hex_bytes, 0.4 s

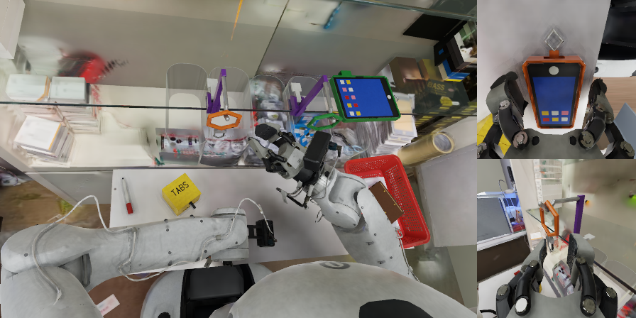R 154 520 261, -86 -17 48, 49 0 87, 31. L 154 842 69, 17 99 0, 6 -1 -100, 96. Camera 855, 20 91 36, 98 -22 0

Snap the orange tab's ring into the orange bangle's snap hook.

800800800800800800BF57FB7FA7FF8007F58037D8
